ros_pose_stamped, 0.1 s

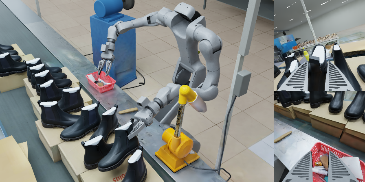R 362 -433 143, 56 43 -71, 55 -83 -7, 53. L 655 360 290, 95 27 -17, 21 -93 -32, 58. Camera 1226 1317 1312, -46 -69 -56, -83 55 0
right_pose: {position: {x: 0.3624, y: -0.4326, z: 0.1428}, orientation: {x: -0.890, y: -0.252, z: -0.352, w: 0.140}}
right_gripper: {position: 0.0529}
left_pose: {position: {x: 0.6545, y: 0.3595, z: 0.2896}, orientation: {x: -0.766, y: 0.020, z: -0.613, w: 0.192}}
left_gripper: {position: 0.0582}

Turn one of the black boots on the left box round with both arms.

right_pose: {position: {x: 0.3731, y: -0.3800, z: 0.1663}, orientation: {x: -0.893, y: -0.232, z: -0.327, w: 0.207}}
right_gripper: {position: 0.0617}
left_pose: {position: {x: 0.6240, y: 0.3375, z: 0.2969}, orientation: {x: -0.733, y: 0.083, z: -0.611, w: 0.286}}
left_gripper: {position: 0.0173}
